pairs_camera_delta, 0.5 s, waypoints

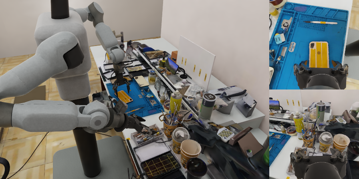R 72 168 889, 68 25 69, 55 46 -70, 89. L -82 38 1396, 15 92 36, -85 31 -43, 89. Camera 852, -1 -82 -57

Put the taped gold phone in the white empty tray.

L: position x=+1 y=+10 z=+10 rotation rx=+0.4 ry=+0.1 rz=+0.2 grip=-27
